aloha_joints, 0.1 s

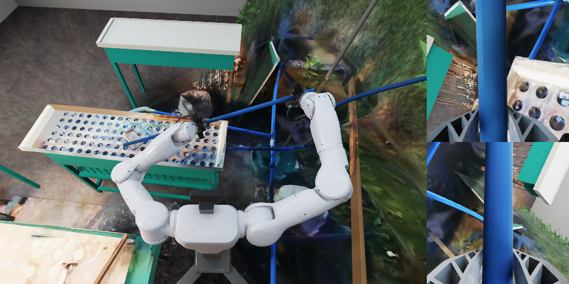R joints 64 -36 -62 -73 21 -17 43, 588 -401 441, 77 10 -63, 57 34 75, 21. L joints 21 -50 -25 -101 -13 53 -30, 574 39 247, 71 -35 -61, -71 -29 -64, 22. Camera -173 -39 1279, 52 2 -86, 1 -100 -2
[0.364, -0.876, -0.434, -1.754, -0.235, 0.917, -0.525, 0.26, 1.109, -0.628, -1.077, -1.275, 0.365, -0.288, 0.754, 0.25]

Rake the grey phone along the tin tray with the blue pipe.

[0.374, -0.825, -0.443, -1.767, -0.243, 0.834, -0.541, 0.00, 1.013, -0.621, -1.070, -1.221, 0.407, -0.333, 0.707, 0.00]
